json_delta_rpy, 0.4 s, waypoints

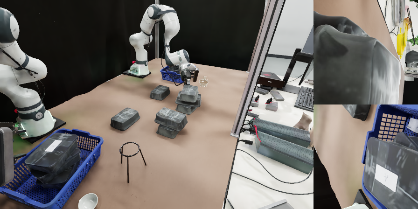R 406 -729 270, -42 73 -54, 29 -45 -84, 67. L 615 189 119, 45 -82 -34, 17 -30 94, 87. Camera 948 -853 630, -42 75 -51, 87 49 0

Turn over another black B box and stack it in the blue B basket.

{"right": {"position": {"x": 3.8, "y": -7.4, "z": 0.6}, "rotation": {"roll": -0.9, "pitch": 1.0, "yaw": -0.3}, "grip": 0.76}, "left": {"position": {"x": 4.9, "y": -1.4, "z": -1.5}, "rotation": {"roll": -0.1, "pitch": -0.1, "yaw": 1.3}}}
